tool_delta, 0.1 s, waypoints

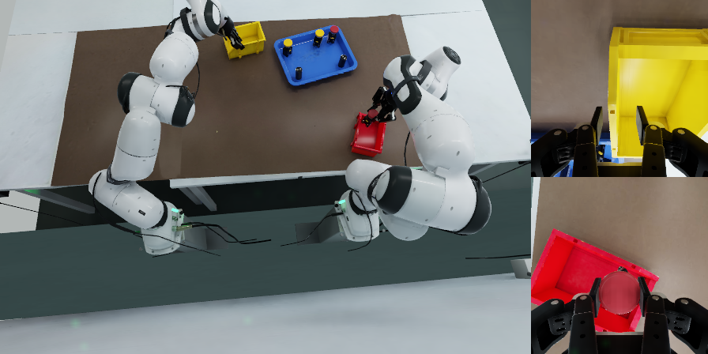R 410 999 568, -33 94 -3, -15 -2 99, 40. L -116 1060 965, 43 90 12, -29 1 96, 39. Camera 1138, 0 95 30, 100 0 0

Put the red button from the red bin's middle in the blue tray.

R508508469502496503460 L487499469500502501504
